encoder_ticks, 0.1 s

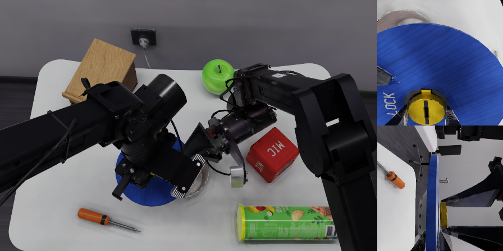R joints 23 145 99 -87 -80 138, 290 0 133, -49 86 -11, -1 12 99, 9. L joints -43 105 78 -55 1 79, 271 52 148, 4 -12 -99, -85 52 -10, 30. Camera 7 0 865, 43 -2 -90, 0 -100 2
2313,3702,3179,1063,1139,3619,9,1562,3239,2933,1428,2059,2949,30

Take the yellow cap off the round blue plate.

2307,3701,3176,1075,1170,3617,0,1593,3170,2897,1391,2058,2926,20
